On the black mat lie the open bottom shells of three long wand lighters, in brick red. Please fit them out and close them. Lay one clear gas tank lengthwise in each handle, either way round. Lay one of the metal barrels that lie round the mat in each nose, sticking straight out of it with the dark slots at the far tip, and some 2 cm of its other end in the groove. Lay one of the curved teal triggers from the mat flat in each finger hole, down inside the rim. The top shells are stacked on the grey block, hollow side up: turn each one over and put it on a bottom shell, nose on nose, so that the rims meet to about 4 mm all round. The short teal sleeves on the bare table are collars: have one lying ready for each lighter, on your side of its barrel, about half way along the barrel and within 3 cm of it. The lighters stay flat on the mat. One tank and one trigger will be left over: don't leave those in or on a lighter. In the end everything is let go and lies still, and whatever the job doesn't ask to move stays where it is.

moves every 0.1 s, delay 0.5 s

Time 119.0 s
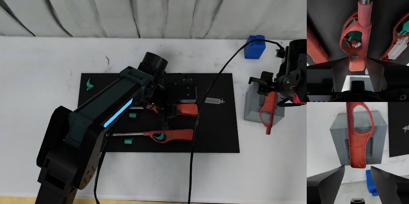C569 R571687320510594532404500529046 L510708317557582498502500600029

R500516501 L501507500
R500510502 L501504499
R500505501 L500503499
L500502499
hold
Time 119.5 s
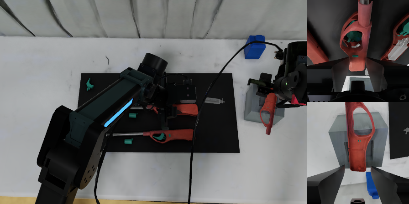C569 R571690319509595531404500529046 L510710317558581499502499600029

hold
hold
hold
hold
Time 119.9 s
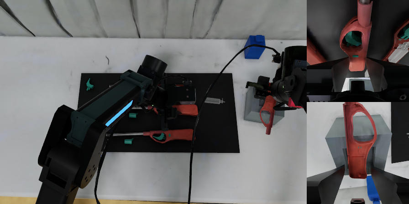C569 R571693319510594532404500529046 L510711317558581500502499600029

hold
R500493500
R500487500
R500482500
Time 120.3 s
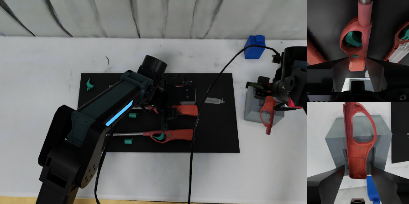C569 R571693320510594532404500529046 L510711317558581499502499600029

R500482500
R500488499
R500493499
R500496499
R500497500
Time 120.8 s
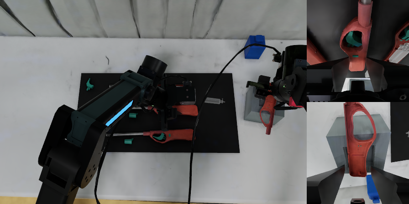C569 R571690320510594532404500529046 L510711317559581499502499600029

R500497500
R500497500
R500497500
R500498500
